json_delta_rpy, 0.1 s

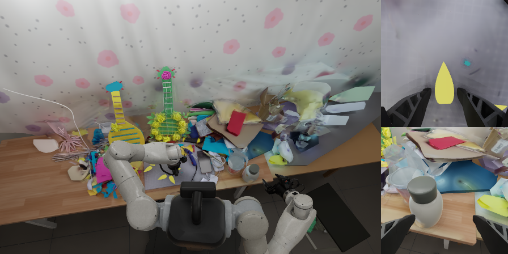R 253 -410 155, 75 31 -58, 38 -93 0, 82. L 351 142 13, 0 0 -100, -96 -28 0, 37. Camera -153 11 1331, 53 2 -85, 3 -100 -1

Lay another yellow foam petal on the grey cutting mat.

{"left": {"position": {"x": 0.0, "y": -0.1, "z": 1.3}, "grip": 0.45}}
